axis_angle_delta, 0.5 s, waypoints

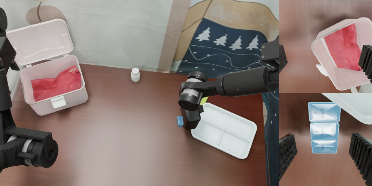R 500 -165 48, 0 -1 -100, -98 -20 0, 58. L 491 426 233, 2 1 -100, 100 -1 2, 80. Camera 70 -43 1045, 46 5 -89, 11 -99 0

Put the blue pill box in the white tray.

right position: -0.4 0.6 -2.9; rotation: 0.11 -0.29 0.95 0.8; gripper: 1.7
left position: 0.0 0.0 0.0; rotation: -0.50 0.29 0.82 0.1
